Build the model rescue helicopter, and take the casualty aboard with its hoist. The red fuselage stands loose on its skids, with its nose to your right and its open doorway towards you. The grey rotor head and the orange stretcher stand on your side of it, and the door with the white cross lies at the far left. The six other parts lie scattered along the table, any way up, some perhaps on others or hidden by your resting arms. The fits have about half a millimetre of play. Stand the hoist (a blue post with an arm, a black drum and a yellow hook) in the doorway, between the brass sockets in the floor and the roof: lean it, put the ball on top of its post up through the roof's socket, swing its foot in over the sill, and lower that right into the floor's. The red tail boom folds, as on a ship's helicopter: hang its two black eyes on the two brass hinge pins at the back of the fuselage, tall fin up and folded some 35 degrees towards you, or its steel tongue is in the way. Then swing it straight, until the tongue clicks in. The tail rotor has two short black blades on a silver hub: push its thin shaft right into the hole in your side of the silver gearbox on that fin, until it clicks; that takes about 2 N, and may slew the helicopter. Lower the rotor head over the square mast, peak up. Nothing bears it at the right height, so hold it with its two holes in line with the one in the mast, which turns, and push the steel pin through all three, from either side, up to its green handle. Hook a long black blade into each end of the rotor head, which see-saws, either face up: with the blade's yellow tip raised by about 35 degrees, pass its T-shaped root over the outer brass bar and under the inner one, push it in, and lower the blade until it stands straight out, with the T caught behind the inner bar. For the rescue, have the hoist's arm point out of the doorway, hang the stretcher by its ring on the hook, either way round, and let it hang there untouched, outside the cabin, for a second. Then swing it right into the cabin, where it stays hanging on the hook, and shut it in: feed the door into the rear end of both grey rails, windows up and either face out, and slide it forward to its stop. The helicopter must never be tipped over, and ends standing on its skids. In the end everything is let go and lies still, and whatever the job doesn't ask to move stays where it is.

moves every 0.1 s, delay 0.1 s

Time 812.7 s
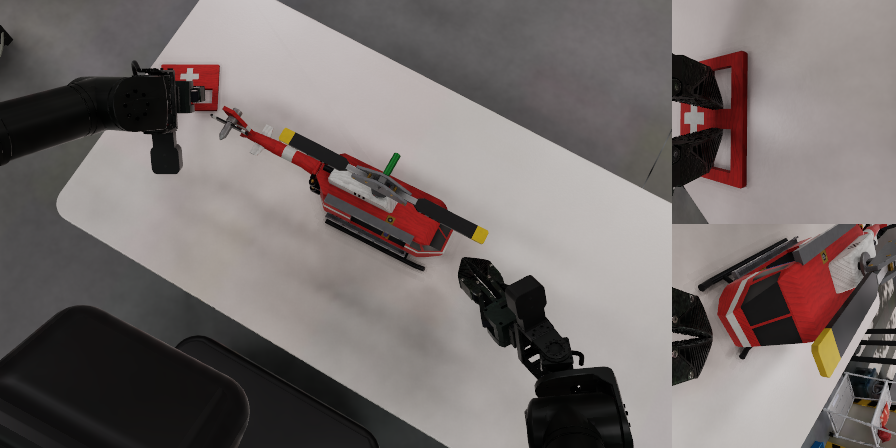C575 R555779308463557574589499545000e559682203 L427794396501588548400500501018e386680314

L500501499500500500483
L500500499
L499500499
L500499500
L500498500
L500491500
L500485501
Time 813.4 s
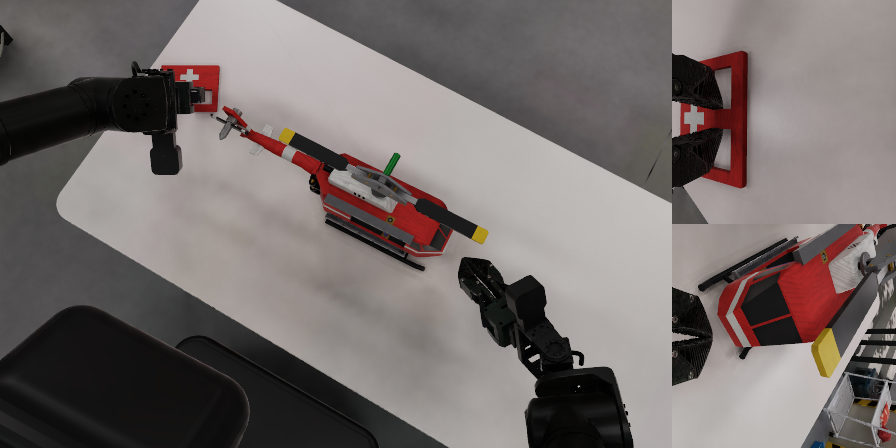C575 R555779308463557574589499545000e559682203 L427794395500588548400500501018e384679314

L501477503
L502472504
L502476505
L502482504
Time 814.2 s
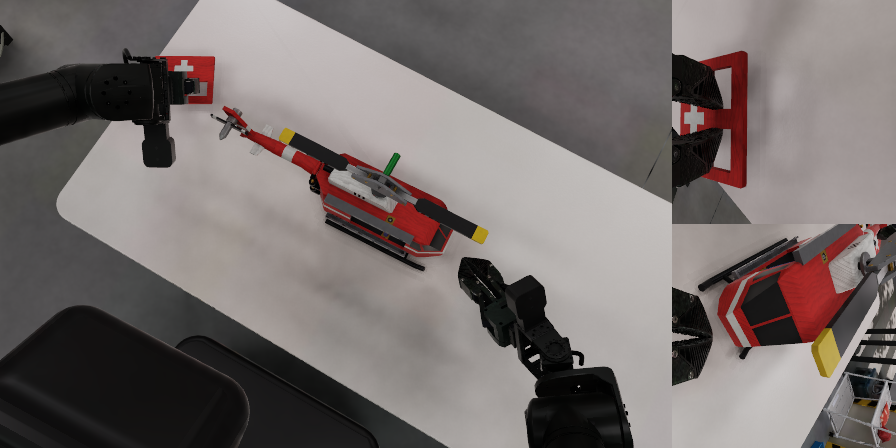C575 R555779308463557574589499545000e559682203 L427784395500588548400500501018e378675315

L501497503
L501497503
L501497503
L501498502
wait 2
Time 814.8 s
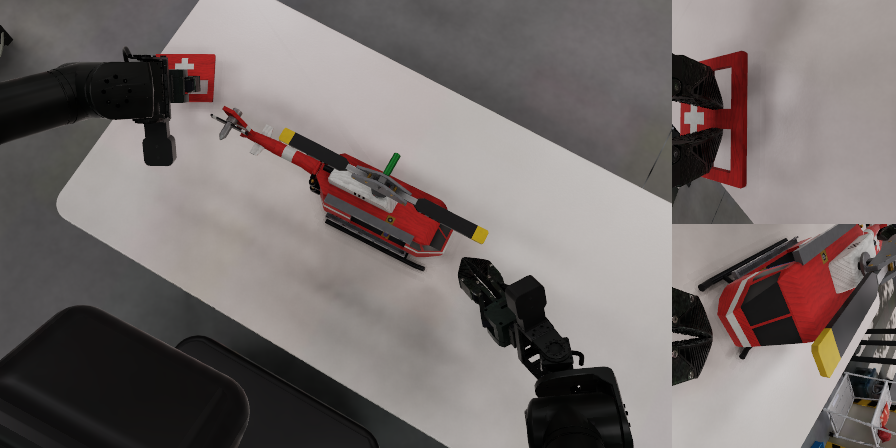C575 R555779308463557574589499545000e559683203 L427783395501588548400500501018e376674315

hold
R499501501 L498495495500499499490
R498501502 L497491489499498498490
R496503504 L494486479498496496490
R495504506 L494482472498495494490
R495503506 L494485476499496495490
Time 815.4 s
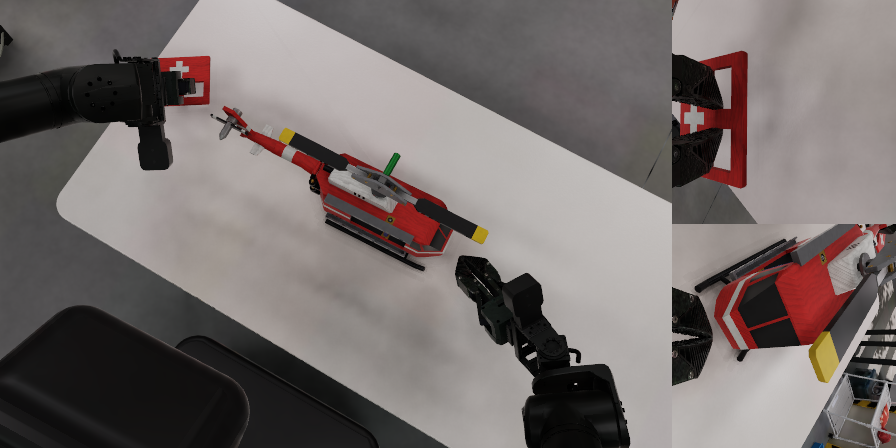C575 R553780310463557573589500545000e559683204 L425777389503588547400506495018e369671313

R496503505 L494485475498496496490
R496503504 L494482471498495495490
R496503504 L494482474498495495490
R497502503 L494484472498495495490
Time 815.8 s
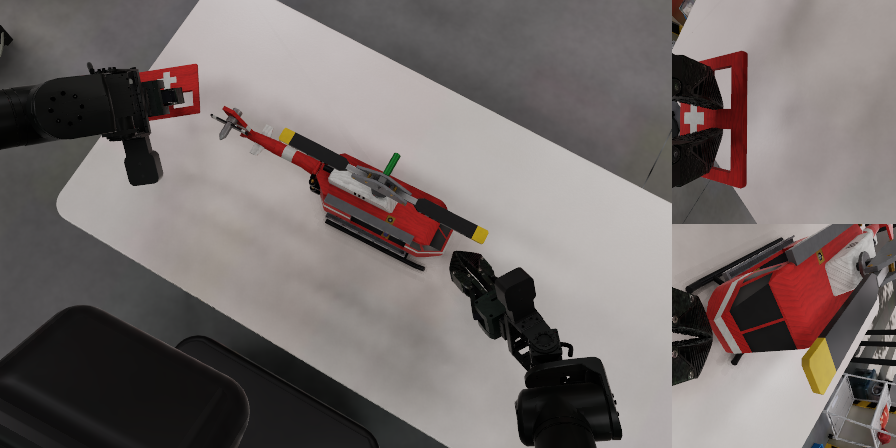C575 R551781312463557573589500545000e558684206 L423770379505589545402512487018e359665309

R498502502 L494481472498495494490
R499502501 L494483473498496495490
R499501501 L493482474498496495490
R499501501 L494481470498495494490
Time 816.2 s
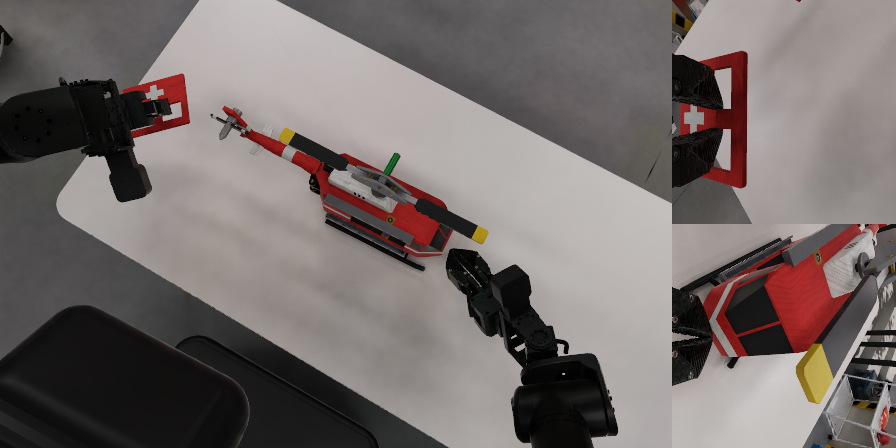C575 R550781313463557573589500545000e557684206 L420762369509590544404520480018e350658305

R498501501 L494483474499495495490
L496484471498494494490
R498500500 L496482469497493492490
R498500500 L498488479497496495490
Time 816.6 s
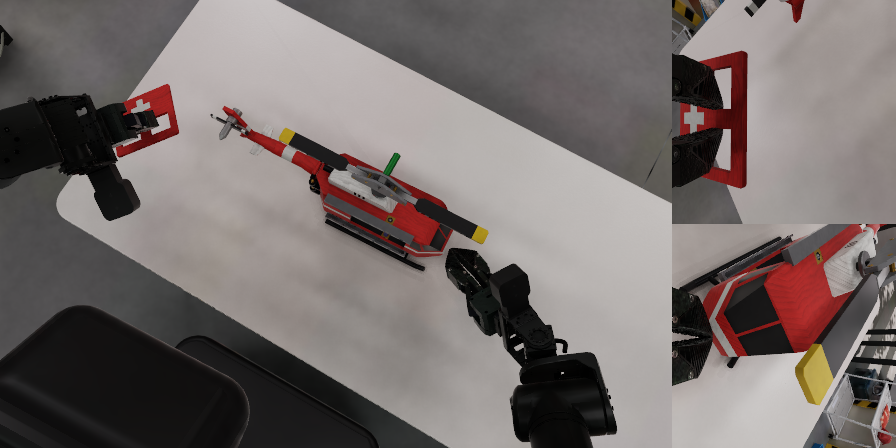C575 R550781313463557574589499545000e557685206 L418754358514589543409529470018e345651301

R498500500 L503496486497494494490
L509497488497490490490
L513498487496488488490
L514501488495488488490
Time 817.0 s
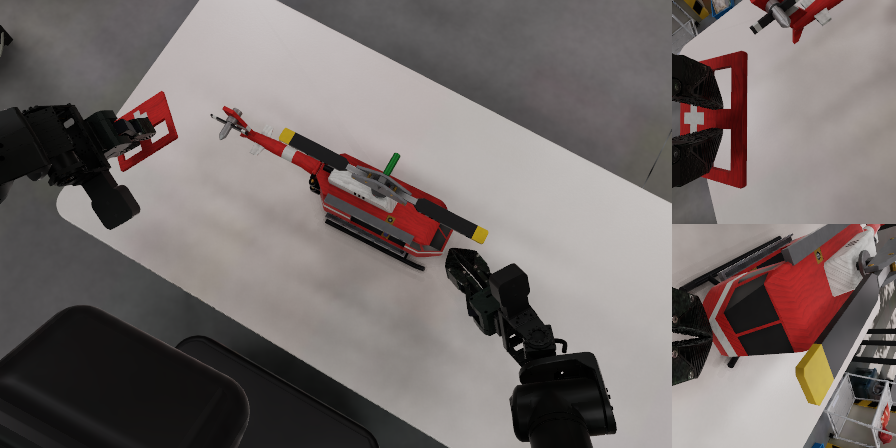C575 R550781313464557574589499545000e557684206 L421752354520589541418538457018e343648300

L515501489496488487490
L516500490496487487490
L515501489496487487490
L517500490496488487490
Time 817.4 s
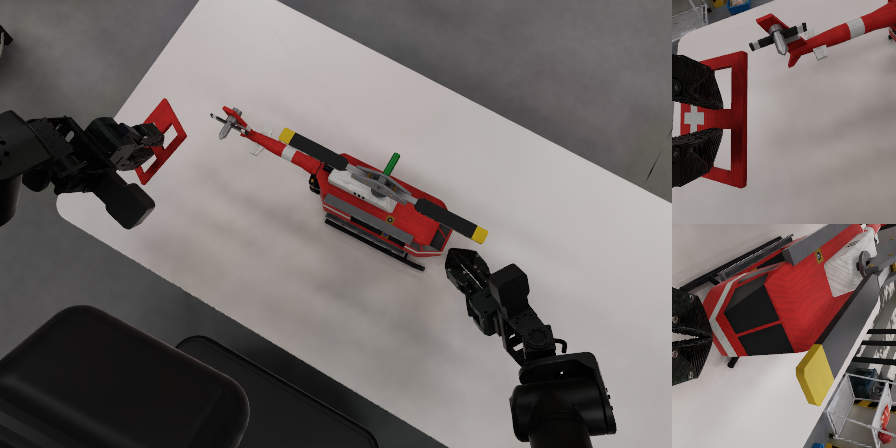C575 R550781313463557574589499545000e557684206 L427753350529587541437549440018e343649300

L515501490496488488490
L516499491496488487490
L516500490496488487490
L515499492497487488490
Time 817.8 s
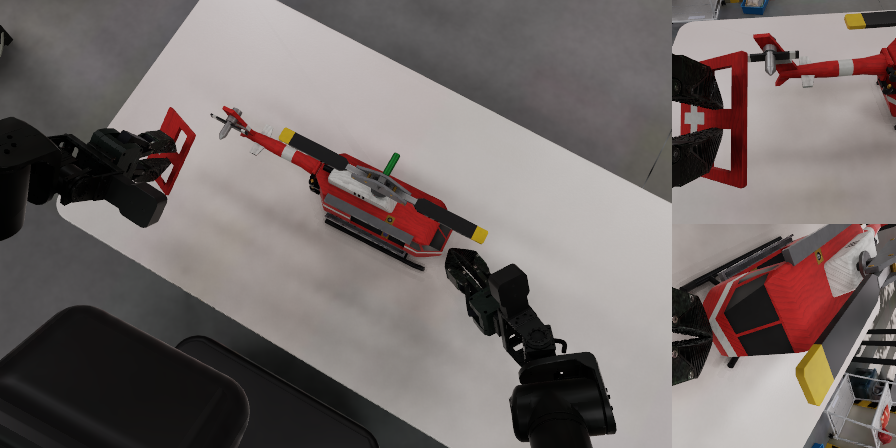C575 R550781313463557574589499545000e557685206 L433753347537583542459555427018e344651300

L516500491496487487490
L516500490496488487490
L515500491496488487490
L515500491496488487490
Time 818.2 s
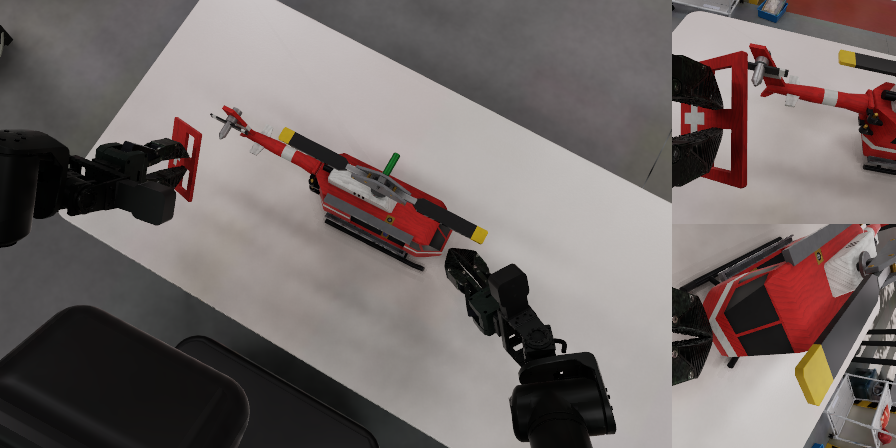C575 R550781313463557574589499545000e557685206 L439752343544578545485556418018e345653300

L514500493496487488490
L514501492496487488490
L515501492496488487490e500514494
L514502491496487487490e500515492
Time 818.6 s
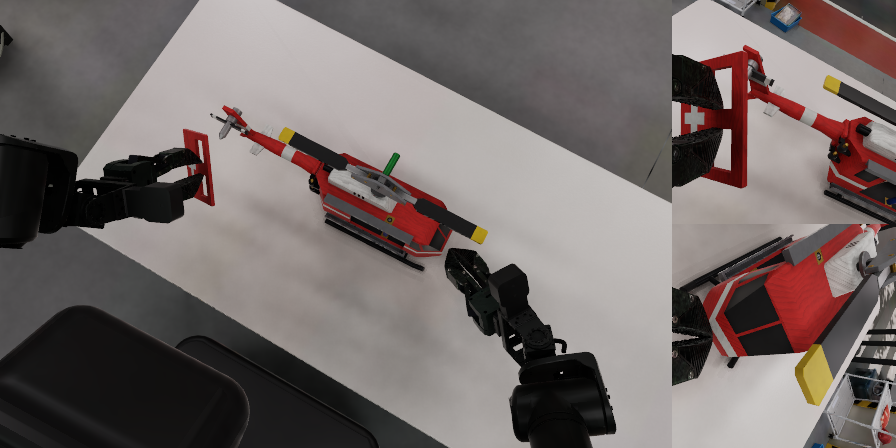C575 R550781313463557574589499545000e557685206 L446751340550571549510552415018e345657300

L512503490495486488490
L513503489495487488490
L513502492496488487490
L513503491496488487490
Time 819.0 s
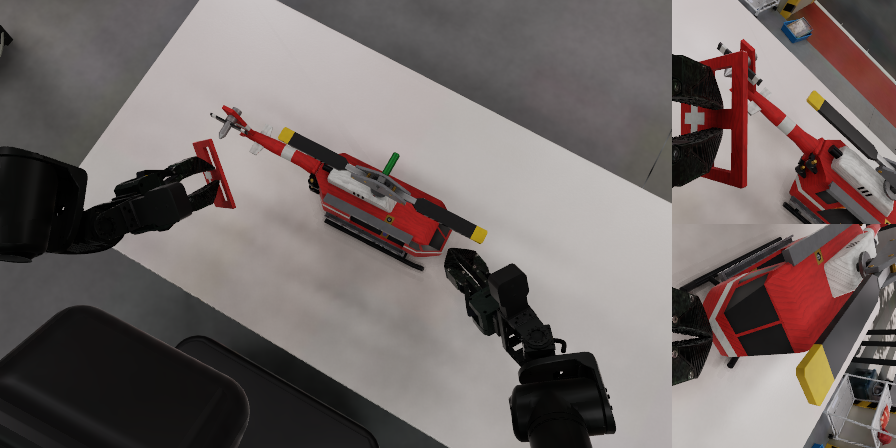C575 R550781313463557574589499545000e557685206 L452751337553564555536542417018e346664297

L512503490495487488490
L513503489495487487490
L513503491496487487490
L512504490495487488490
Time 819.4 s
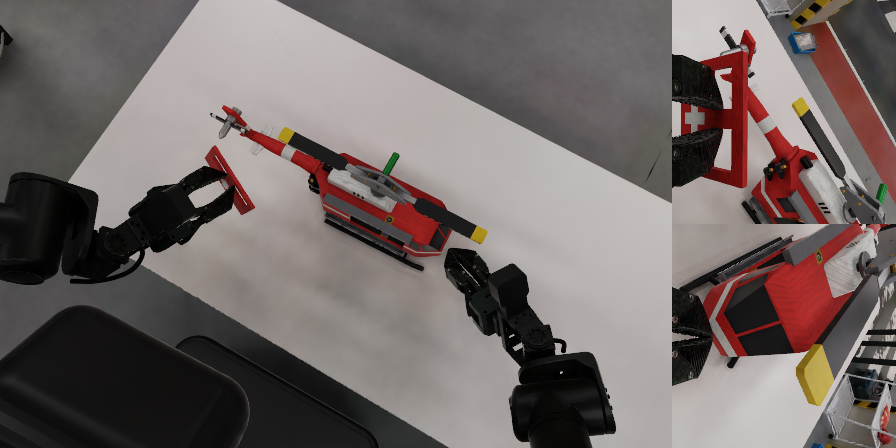C575 R550781313463557574589499545000e557685206 L458751334553557562558529424018e348672293

L514511491494487488490
L515518493495487487490
L515527495496487488490
L515535495495487489490
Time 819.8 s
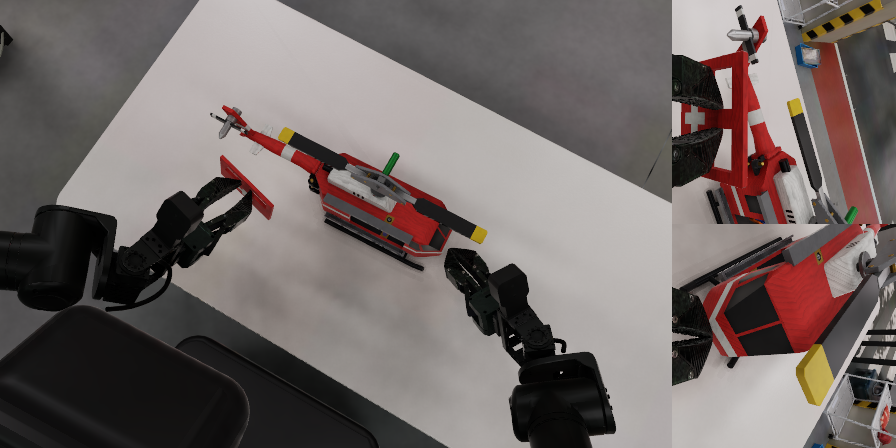C575 R550781313463557574589499545000e557685206 L465756333552551568575512435018e353683286

L509526497496492493490e516527477
L509526497497492493490e517525476
L511527501497489490490
L510525496496492493490
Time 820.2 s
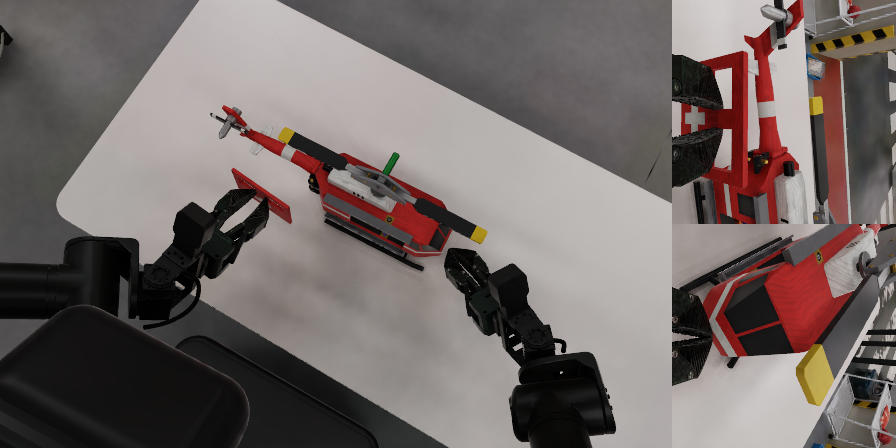C575 R550781313463557574589499545000e557685206 L470767332549548573584498445018e361695278

L509520501497494495490
L512516506498494495490
L510513506499495496490
L508506507500497498490
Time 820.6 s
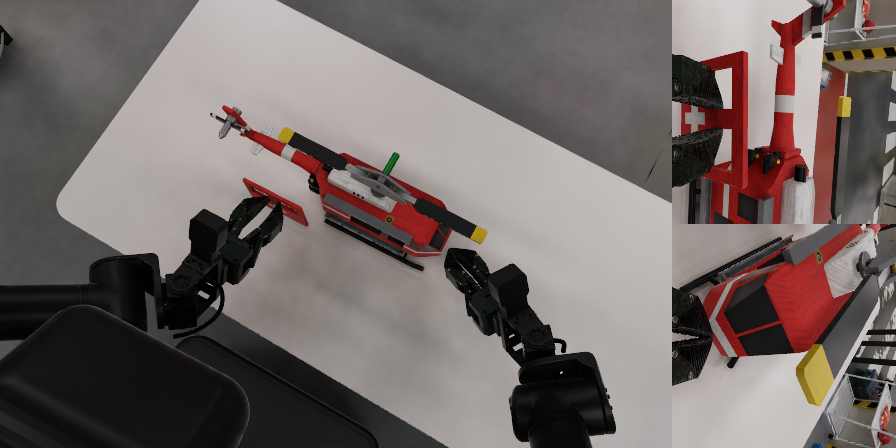C575 R550781313463557574589499545000e557685206 L474773333546547575587490452018e368701273

L507503509
L507500509
L505501508
L505501506
